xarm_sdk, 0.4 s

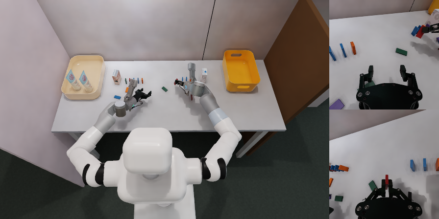R 662 -153 83, 71 38 -60, 8 -88 -46, 6. L 593 63 74, 75 -53 -39, -50 -85 17, 60. Camera -193 -46 1184, 50 -1 -87, -3 -100 -1
right.set_servo_cartesian([661.5, -152.6, 82.7, -142.1, -41.0, -21.8])
right.set_gripper_position(75)
left.set_servo_cartesian([593.1, 62.9, 74.0, 156.1, -64.5, -8.9])
left.set_gripper_position(731)

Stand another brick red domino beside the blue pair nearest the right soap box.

right.set_servo_cartesian([670.0, -162.4, 66.4, -160.3, -53.0, -13.6])
right.set_gripper_position(0)
left.set_servo_cartesian([589.7, 79.3, 60.5, 168.3, -60.2, -3.4])
